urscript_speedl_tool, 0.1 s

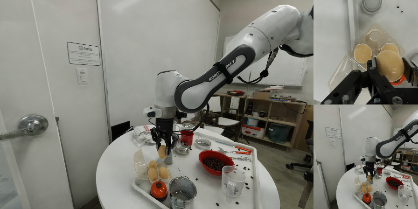R 34 339 493, -1 100 0, 80 1 -60, 43. Camera 480, 0 25 97, 100 -2 0

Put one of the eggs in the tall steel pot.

speedl(in_tool([-0.035, 0.102, 0.001, 0.01, 0.01, 0.71]), a=5)
rq_move(247)
